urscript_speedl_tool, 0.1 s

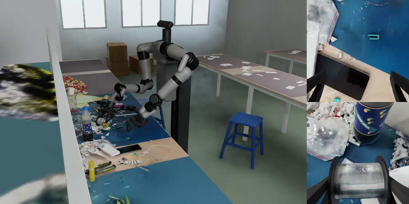R -333 735 1661, -39 74 -55, -82 -1 58, 64. L -121 721 1512, -45 82 35, 67 6 74, 89. Base. Camera 842, 0 34 94, 100 0 0

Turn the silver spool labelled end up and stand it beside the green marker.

speedl(in_tool([-0.022, -0.049, -0.079, 0.05, -0.20, -0.08]), a=5) # right
rq_move(90) # right
speedl(in_tool([0.136, 0.101, 0.009, 0.19, 0.87, -0.25]), a=5) # left
rq_move(1) # left
set_base([0.000, 0.000, 0.00])
